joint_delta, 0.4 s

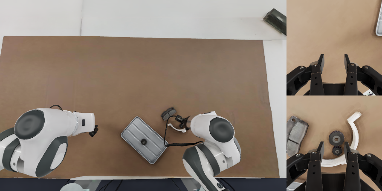R joints 10 -1 12 -144 0 145 50, 427 -223 34, 1 1 -100, -43 -90 -1, 41. L joints -23 -10 0 -141 -7 130 26, 420 248 99, -7 -7 -99, -65 -76 10, 45. Camera 472 11 764, 13 -2 -99, 1 -100 2

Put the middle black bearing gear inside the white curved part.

R530456551517518437567514 L500500500500500500500499
